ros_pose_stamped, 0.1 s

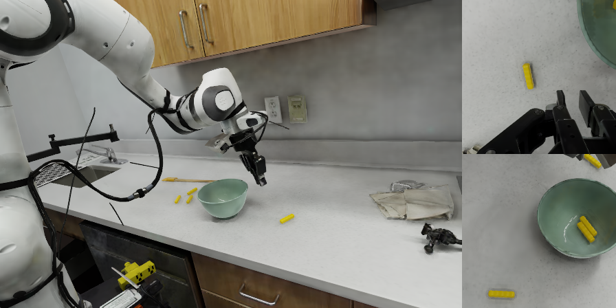R 575 36 115, 15 -17 -97, 22 96 -14, 21. Camera 118 -556 467, 50 80 -32, 80 -57 -17
pose: {position: {x: 0.5747, y: 0.0362, z: 0.1155}, orientation: {x: 0.107, y: 0.988, z: -0.079, w: 0.082}}
gripper: {position: 0.0208}

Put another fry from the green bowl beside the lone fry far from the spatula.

pose: {position: {x: 0.5338, y: 0.0706, z: 0.1201}, orientation: {x: 0.131, y: 0.980, z: -0.110, w: 0.102}}
gripper: {position: 0.0216}
